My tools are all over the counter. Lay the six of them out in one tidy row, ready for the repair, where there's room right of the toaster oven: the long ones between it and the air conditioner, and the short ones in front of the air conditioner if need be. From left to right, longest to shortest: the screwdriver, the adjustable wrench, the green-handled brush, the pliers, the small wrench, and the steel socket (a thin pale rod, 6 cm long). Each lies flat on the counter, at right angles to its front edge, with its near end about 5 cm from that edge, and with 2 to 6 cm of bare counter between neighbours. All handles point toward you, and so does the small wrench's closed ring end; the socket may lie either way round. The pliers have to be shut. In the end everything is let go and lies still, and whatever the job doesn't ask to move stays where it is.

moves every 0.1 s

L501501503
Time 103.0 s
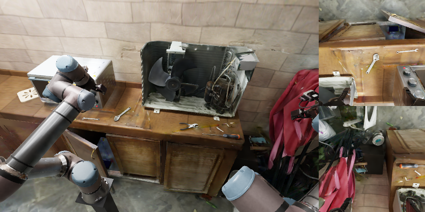C544 R678669397511587548402503517088 L417669447510588547402499521088

L504505511498501502500
L509512523495503504500
L514521538492505507500
L519531553488508509500
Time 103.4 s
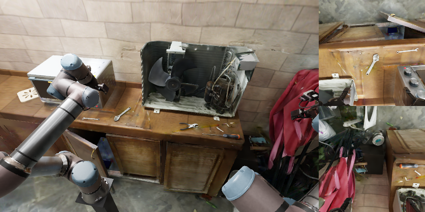C544 R678669397511587548402503517088 L418671451508589545403498523088

L523545567485510510500
L525560579482512511500
L526576587480513512500
L524593592478515512500
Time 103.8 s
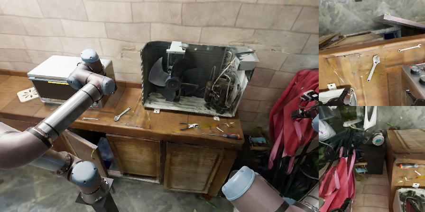C544 R678669397511587548402503517088 L425682467503594533405492532088

L518577571483511509500
L515589571482512508500
L512601569481512507500
L509618570478513507500
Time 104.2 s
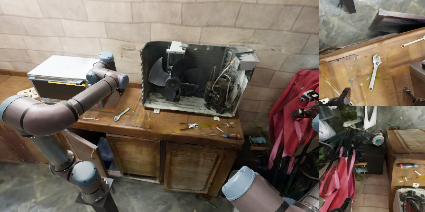C544 R678669397511587548402503517088 L430707487496599515411490544088

L506596554483510505500
L502604549482511504500
L499608543483510504500
L497613539482510503500
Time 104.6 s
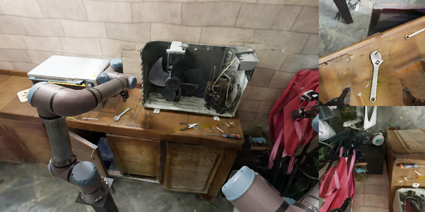C544 R678669397511587548402503517088 L432732500492600500416493554088

L495611533483510502500
L495598525485508502500
L495575517489506501500
L497550510493504500500
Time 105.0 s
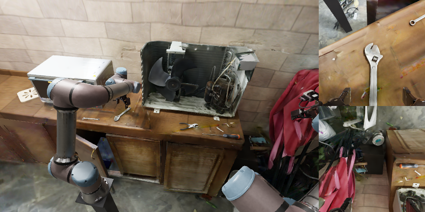C544 R678669397511587548402503517088 L431754506490599489420498560088

L498529506496502500500
L499515503
L499507502
L499503501
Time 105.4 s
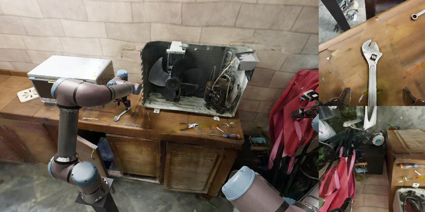C544 R678669397511587548402503517088 L431761508489598486421500561088

L499502501
hold
hold
hold
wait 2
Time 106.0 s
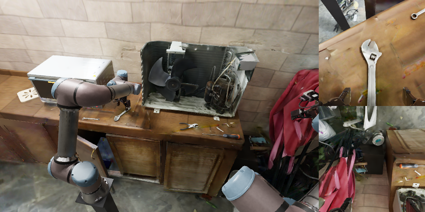C544 R678669397511587548402503517088 L431761508489598486421500561088

L500500499500500500460
L500500498500500500460
L500501498500500500460
L499502497
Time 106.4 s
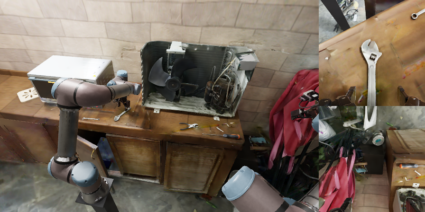C544 R678669397511587548402503517088 L431762508489598486421500561073

L499502496500500500466
L499501496500500500480
L499501496500500500492
L499500496500500500492
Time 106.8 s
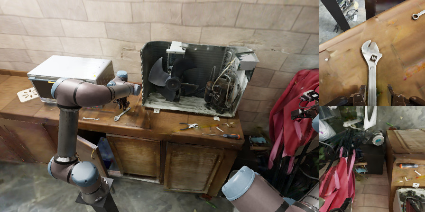C544 R678669397511587548402503517088 L430762507489598486421500561039

L499501497
L499501497
L499501497
L499501497
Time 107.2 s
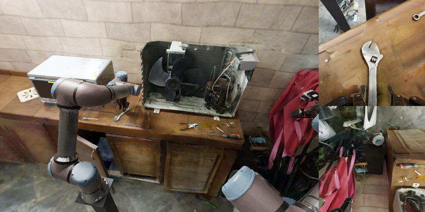C544 R678669397511587548402503517088 L430763506489598486421500561039

L499501496
L499501496
L499501496
L499501497
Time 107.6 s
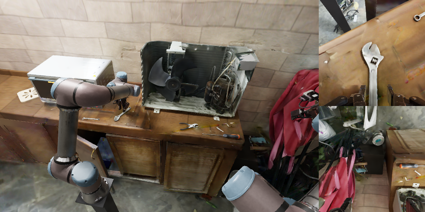C544 R678669397511587548402503517088 L430764505489598486421500561039

L499501497
L500501497
L499501497
L499502497
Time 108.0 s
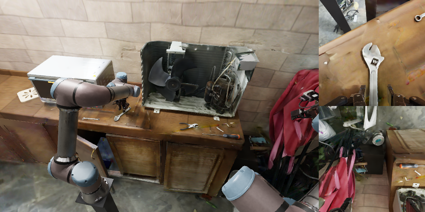C544 R678669397511587548402503517088 L430764505489598486421500561039

L499502497
L499502497
L499502497
L499501497
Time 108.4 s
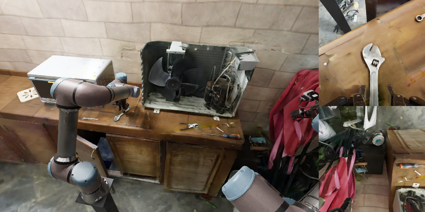C544 R678669397511587548402503517088 L429765504489598486421500561039

L500501497
L500502497500499500500
L500502497
L500502497
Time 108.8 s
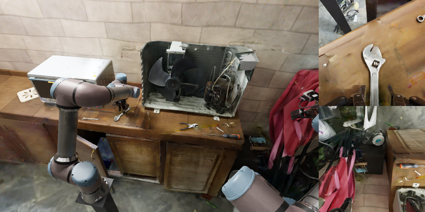C544 R678669397511587548402503517088 L429766504489598486421500561039

L499502498
L499502498
L499503498
L499503498
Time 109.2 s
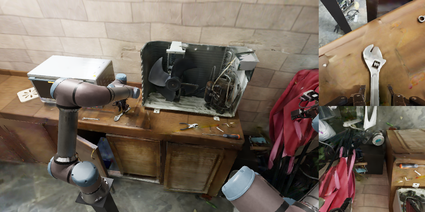C544 R678669397511587548402503517088 L429766503489598486420500561039

L499503498
L500503498
L500504498
L500504498
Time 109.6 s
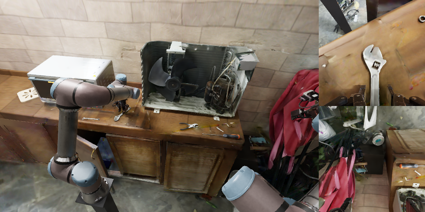C544 R678669397511587548402503517088 L429767503489598486420500560039

L500505499
L500505499
L500505499
L500505499
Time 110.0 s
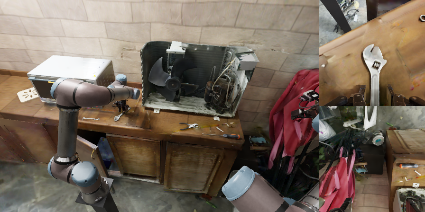C544 R678669397511587548402503517088 L429768503490598486420500560039

L500505498
L500505499
L500505499
L500505499
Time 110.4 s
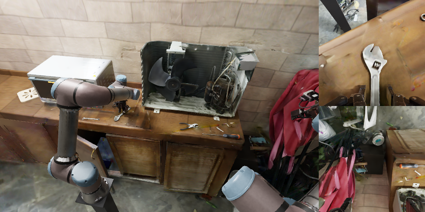C544 R678669397511587548402503517088 L429769503490598486420500560039

L500505499
L500504499
L500504499
L500505499
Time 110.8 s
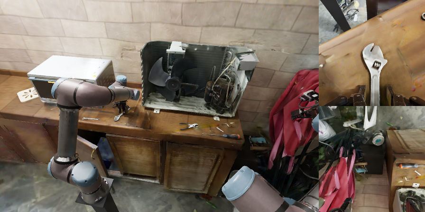C544 R678669397511587548402503517088 L429770503490598486420500560039

L500505499
L500505499
L500505499
L500505499
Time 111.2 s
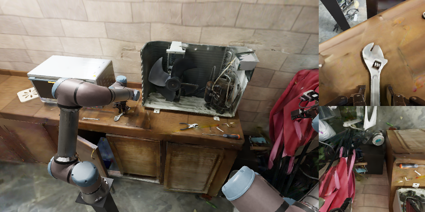C544 R678669397511587548402503517088 L429771503490598486420500560039

L500505499
L500505499
L500505499
L500505499
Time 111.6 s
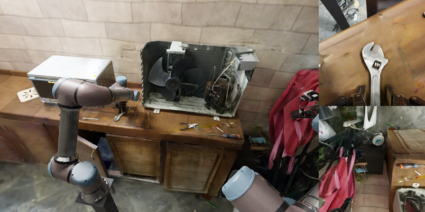C544 R678669397511587548402503517088 L429771503490598486420500560039

L500505499
L500500500
hold
L500499500
L500498499
L500497499
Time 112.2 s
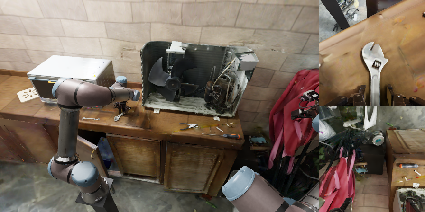C544 R678669397511587548402503517088 L429771503490598486420500560040

L500497499
L500498500
hold
L500497500501500500461
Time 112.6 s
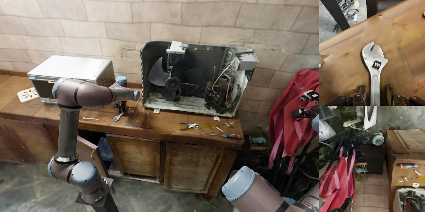C544 R678669397511587548402503517088 L429771503489598486420500560040

L500495500501500500461
L500488499501500500461
L500482498
L499469498500508500476
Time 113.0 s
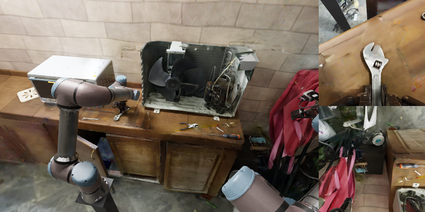C544 R678669397511587548402503517088 L429769503490599486420500560021

L499457498500516500479
L500463500500516500479
L501472500500513500479
L501483500500508500490
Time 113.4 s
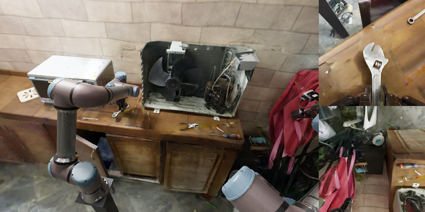C544 R678669397511587548402503517088 L429761503488598487428500569021

L501491500500504500490
L501495500
L500497500
L500498501
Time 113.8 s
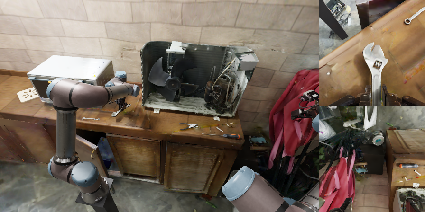C544 R678669397511587548402503517088 L429759503488598488430500571021

L500499501
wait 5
L500502500500502500490
L501502500500505499490
L501502500500509499490
